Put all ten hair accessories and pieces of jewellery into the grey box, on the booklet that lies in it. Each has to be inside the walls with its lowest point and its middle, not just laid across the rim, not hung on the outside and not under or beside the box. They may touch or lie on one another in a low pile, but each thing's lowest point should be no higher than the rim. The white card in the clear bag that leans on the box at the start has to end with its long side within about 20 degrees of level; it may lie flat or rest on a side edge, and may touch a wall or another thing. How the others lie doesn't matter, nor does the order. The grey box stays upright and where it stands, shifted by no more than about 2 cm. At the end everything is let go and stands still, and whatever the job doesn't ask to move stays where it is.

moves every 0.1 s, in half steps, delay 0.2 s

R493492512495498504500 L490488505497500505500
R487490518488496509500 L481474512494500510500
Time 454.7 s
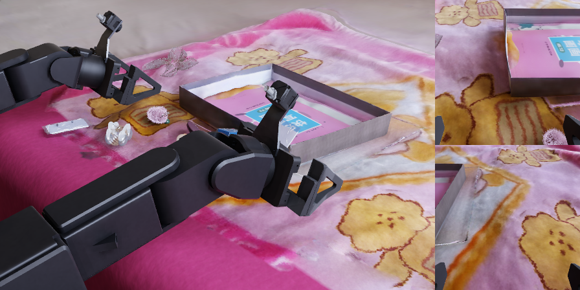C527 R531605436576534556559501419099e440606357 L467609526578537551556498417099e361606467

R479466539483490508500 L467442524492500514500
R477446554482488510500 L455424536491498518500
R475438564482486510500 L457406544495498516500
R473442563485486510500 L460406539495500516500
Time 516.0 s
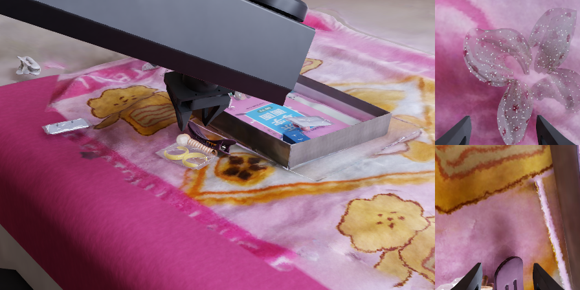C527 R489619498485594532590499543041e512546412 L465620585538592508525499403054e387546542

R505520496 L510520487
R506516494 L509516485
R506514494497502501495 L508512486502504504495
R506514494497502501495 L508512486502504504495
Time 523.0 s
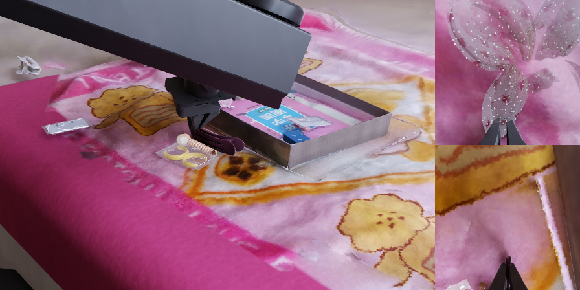C527 R489621498485593532590500543002e511547412 L463624587531595510531500405004e390546541

R504510493 L517504484
R504510493 L517504484500504500506
R504510493 L516500486500506500540
R504510493 L513496489500506500540
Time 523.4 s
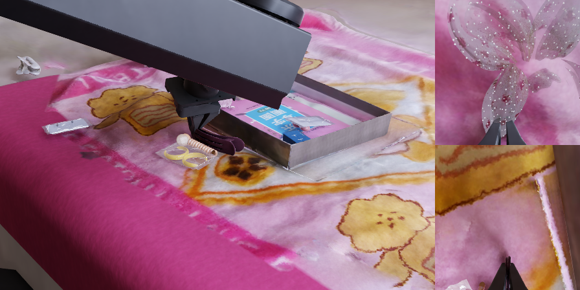C527 R489621498485593532590500543002e511547412 L463624586531595510530500405010e390546541

R504510493 L512494491502504501531
R504510493 L512492491502504501512
R504510493 L521492492501506498500
R504510493 L528494496502508497500
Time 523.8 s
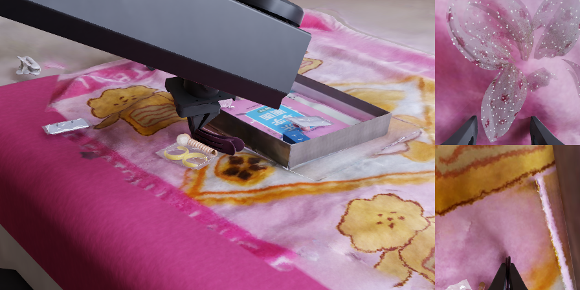C527 R489621498485593532590500543002e511547412 L463623586531595509530500405045e391546541

R504510493 L525496501502506497500
R504510493 L523504500
R504510493 L522508499502506501500
R504510493 L522506502504506500500
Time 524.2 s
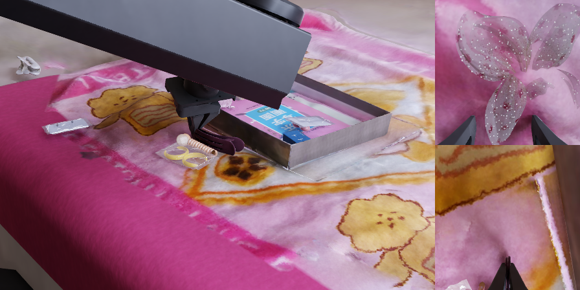C527 R489621498485593532590500543002e511547412 L466622588534593508528498404046e393545541

R504510493 L517504499503506502500
R504510493 L510506495501506503500
R504510493 L510506495
R504510493 L511506493
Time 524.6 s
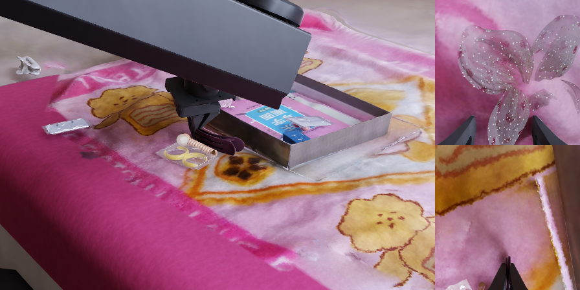C527 R489621498485593532590500543002e511547412 L467622589535593508527498404046e396545540

R504510493 L512504491
R504510493 L513504489503504502495
R504510493 L514504488503504502495
R504510493 L513506487503506502495
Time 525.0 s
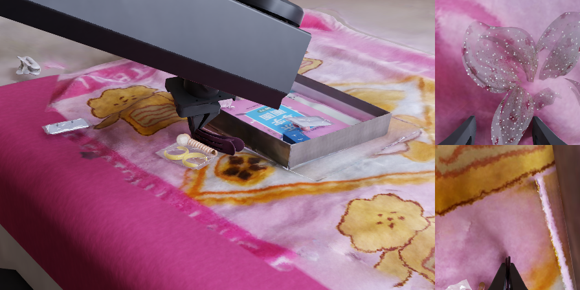C527 R489621498485593532590500543002e511547412 L466623589535593509528498404045e397545540

R504510493 L514504485502508501495
R504510493 L512504488502506504495
R504510493 L509506489502504504495
R502510492 L510506487501506503495
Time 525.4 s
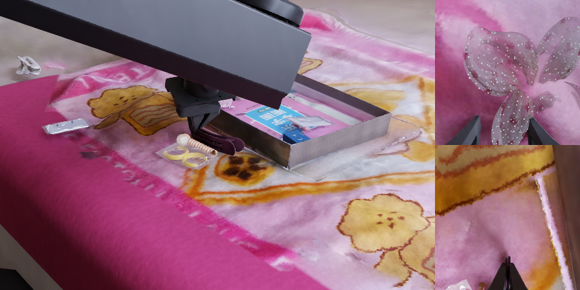C527 R489621498485593532590500543002e511547412 L467622589536593509528499404035e397545540

R504510493 L511506486501506503495
R502510492 L510506487502506504495
R504510493 L510506487502506504495
R502510492 L510508487501506503495
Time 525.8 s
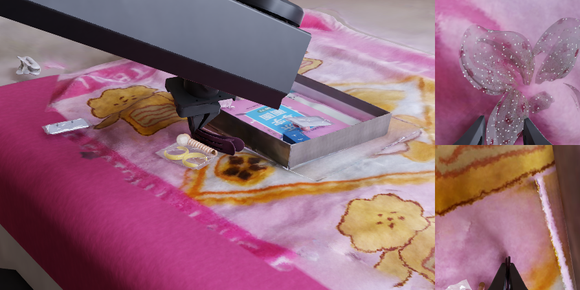C527 R489621498485593532590500543002e511547412 L467622589536593509528499404029e397545540

R504510493 L509508489501506503495
R504510493 L509506489502504504495
R504510493 L511504490502504504495
R504510493 L513504487501506503495
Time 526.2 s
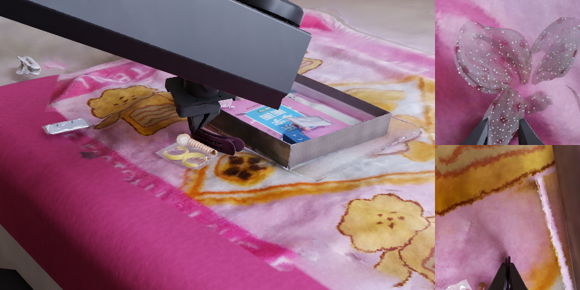C527 R489621498485593532590500543002e511547412 L467623589536593509528499404021e397545540

R504510493 L513504487501506503495
R504510493 L513504487503506502495
R504510493 L513504489503506502495
R504510493 L513504487501506503495
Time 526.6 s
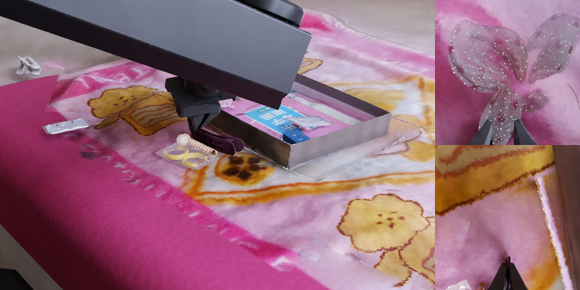C527 R490621498485593532590500543002e511547412 L467623589535593509528499404014e397545540

R504510493 L509506489501504503495
R504510493 L512504488501504503495
R504510493 L512504488501506503495
R504506493 L512502488501506503495
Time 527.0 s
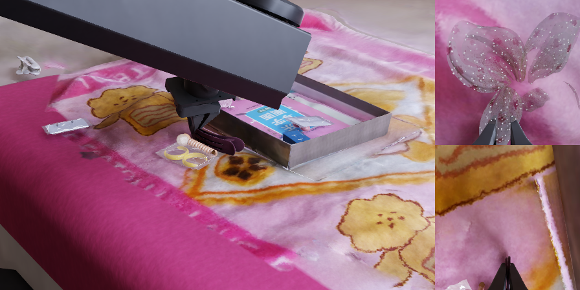C527 R490621498485593532590500543002e511547412 L467623589536593509527499404010e397545540

R504502493 L512500488502504501509
R502496492 L513494489
R501490494 L513490487
R499484497 L511488490
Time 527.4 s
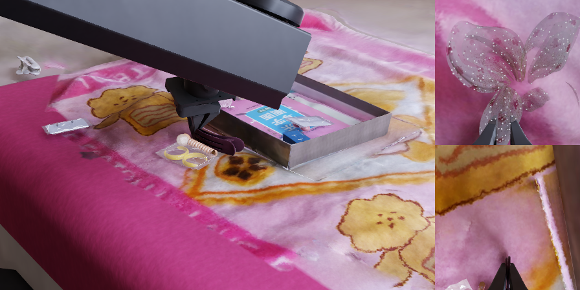C527 R490621498485594532591500542002e511547412 L468622589535593509527499404010e397544540

R500480500 L507488492
R502480501 L505492496
R501482503 L506494494
R503484502 L509496494
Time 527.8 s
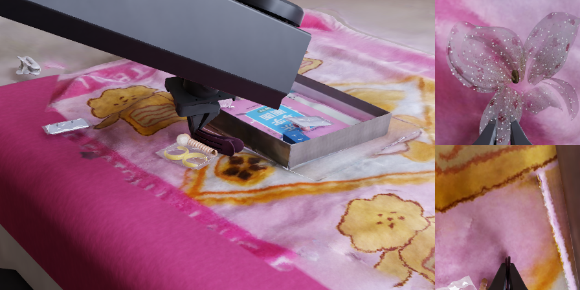C527 R489621498485594530591501542002e511547412 L468621588535593509526499403010e396544540

R503484502 L507496492
R503484502 L506498494
R503484502 L506496494
R508486502 L508498495
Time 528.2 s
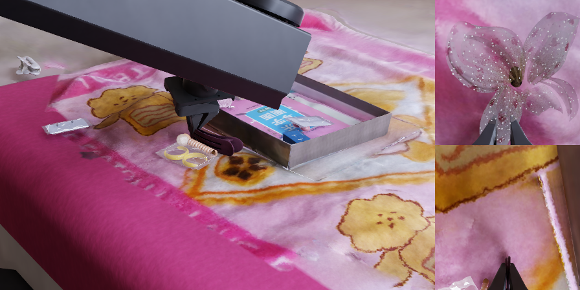C527 R489621498485594530591501542002e511547412 L468621588535593509526500403010e396544541

R509490501 L506498494
R509492501 L506498494
R506492501 L506498494
R506492501 L506498494
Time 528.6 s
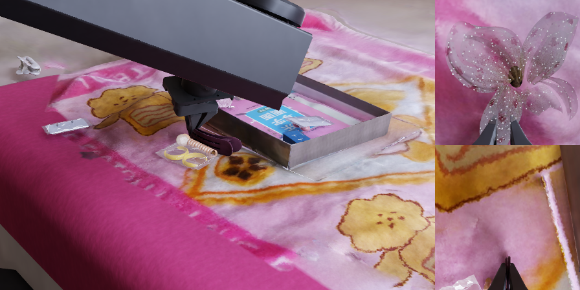C527 R489620497484594530591501542002e511547412 L468621588535593509526500403010e396544541

R505492503 L506498494
R505492503 L506498494
R505492503 L508498495
R505492503 L506498494
R505492503 L505500496
R505492503 L505500496
R505492503
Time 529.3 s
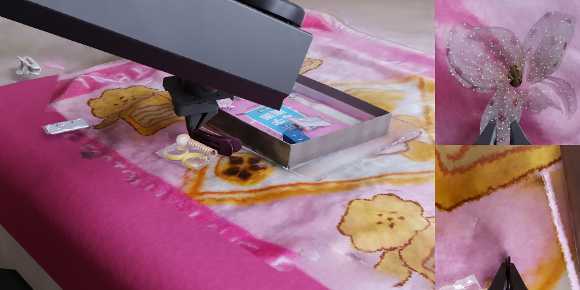C527 R489620497484594530591501542002e511547412 L468621588535593509525499403010e396544541

R505492503
R505492503
R503494502
hold
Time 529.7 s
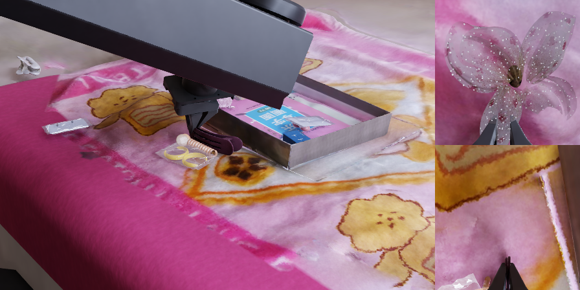C527 R489620497485594531591501542002e511547411 L468621588535593509525499403010e396544541

hold
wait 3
R500482500
R500464500
R505440503
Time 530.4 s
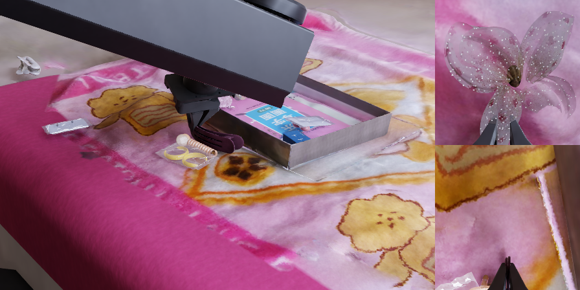C527 R489618497485594530591501542002e512545411 L468621588535593509525499403010e396544541

R507428504501504498500
R507430504501506498500
R514434504501514498500
R528438503499524497500
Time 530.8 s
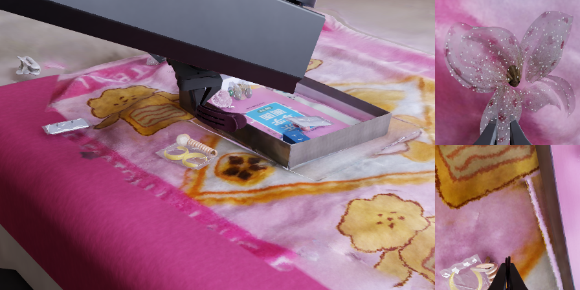C527 R491606497486594530592501539002e514541409 L468621588535593509525500403010e396544541

R527452502501520498500e507494485
R532466505501524498500e505502489
R537482504500532500500
R544494501501536498500
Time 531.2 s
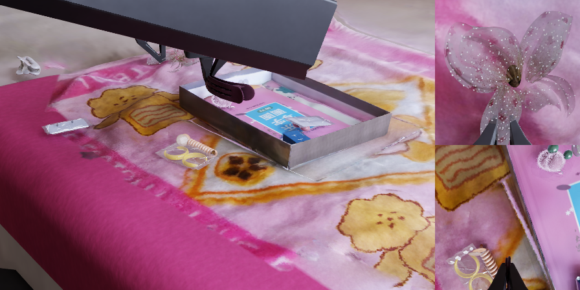C527 R497595499493595532597500522002e516537407 L468620588535593509525500403010e396544541

R545502499501536498500
R545508499501536498500 L501482498
R546512502501538498500 L501464498
R539516501500534500500 L518442485
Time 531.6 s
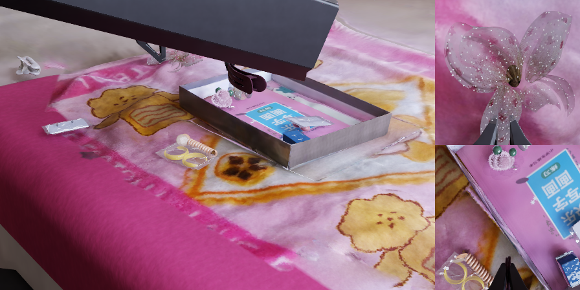C527 R507592500504594534600498496002e517538406 L468620588534594509526500403009e395544541

R531522500499528502500 L526430481501502494500
R525524501499524502500 L536430471503506490500
R524522503502524501500 L548446459502506489500
R521522504502524501500 L553460451502506489500
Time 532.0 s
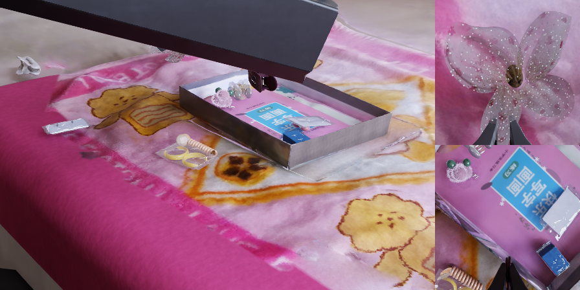C527 R517591499513593534596497472002e517538406 L473609583535593510525501403009e392542542

R517522506502524501500 L557466445502506489500
R505522508502514501500 L540478457500506493500
R501520510502512501500 L543490452500506493500
R509520508503518502500 L551496447501504494500
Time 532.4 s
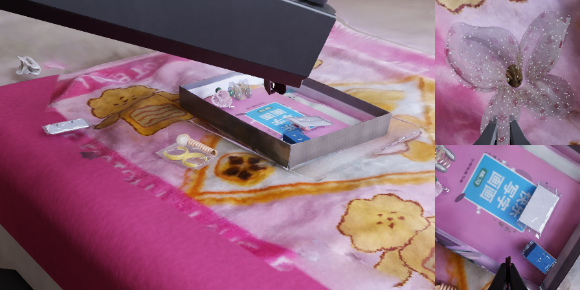C527 R523592499518592534591497459002e516539406 L480604577539591511523502403009e392542542

R515520509503522502500 L565492432501510491500
R505522508501516503500 L550498444500510493500e520526486
R504522509502514501500 L544502450500506496500e520528486
R510522511503518502500 L543508449499502495500
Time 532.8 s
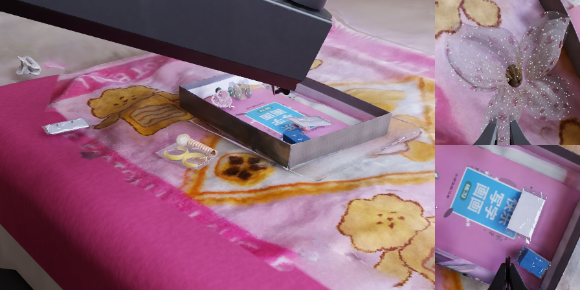C527 R528591499523591535585498447002e516541407 L490601569543589511520503402009e395544541

R515522509505522503500 L556508435501506494500
R505524508503516502500 L545506445501506494500
R503524507503514502500 L542506446500506496500
R508524510503518502500 L541510448502504497500
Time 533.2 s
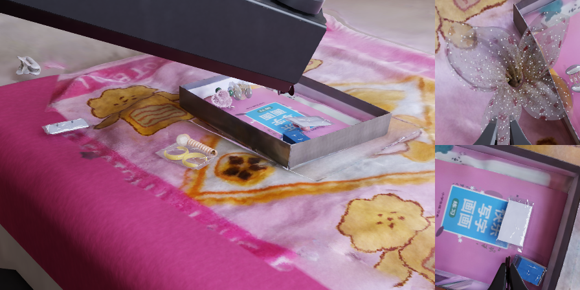C527 R533591500528589535577501437002e515542408 L498601561547588512519503402009e400547539

R515522509505522503500 L554512434501506494500
R504522509503514502500 L544512440500508496500
R505524508502514504500 L539514444501508498500
R510526506503518502500 L539514451502504497500
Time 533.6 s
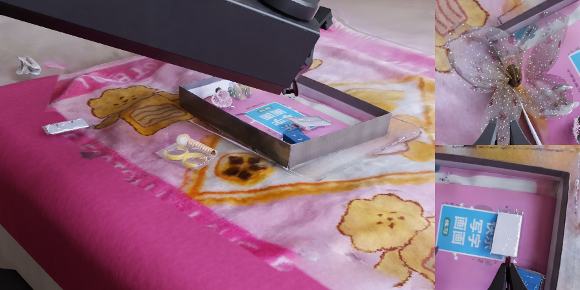C527 R538591501533587536568504427002e514543410 L508600552551585512517504401009e406549535

R516524508506522501500 L552514438503506495500
R503526507503514502500 L539514447502506497500
R503526507504514505500 L537518450501506498500e530524474
R509524508507520504500 L540518457502502497500e535526470
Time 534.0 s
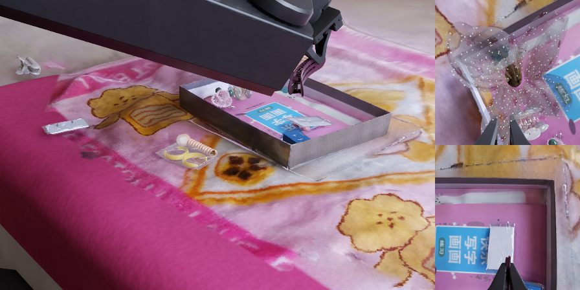C527 R543591501538585536558508419002e512545411 L517600543554583513513507401009e413551532

R514526508507524504500 L551524442499502495500
R500528507502512504500 L536520452
R506532509507516504500 L525538466498502499500
R524532507512528503500 L521558477501498498500
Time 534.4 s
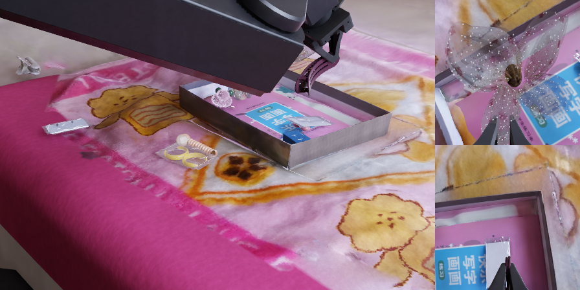C527 R548590502543583536548512413002e511546413 L525601534558581512511507401009e419554527

R526544507515534507500 L511576481
R525550508516532508500 L504574470
R519566504514528508500 L496558488
R513578501509524508500 L491546504
